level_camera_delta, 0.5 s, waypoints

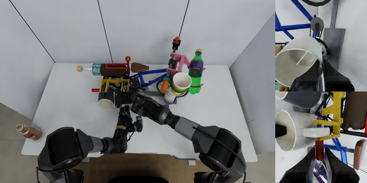R -25 635 361, -14 74 66, -1 -66 75, 19. L -62 737 316, 12 37 92, 7 92 -38, 5. Camera 850, -1 87 49, 100 1 0

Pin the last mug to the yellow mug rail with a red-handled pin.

R502490490500500500511 L500500500500500500495
